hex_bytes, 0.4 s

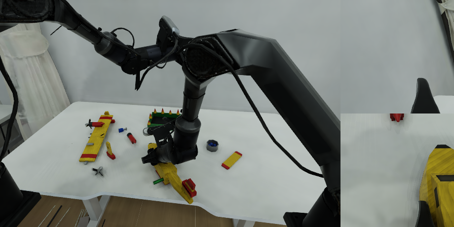R -48 465 475, -35 68 64, 88 2 47, 44. L 84 112 593, 92 -11 38, 39 37 -84, 40. Camera 511, 0 52 85, 100 0 0

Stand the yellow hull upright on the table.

7FD7F07F780980F7F8FFF80080080080080080097E
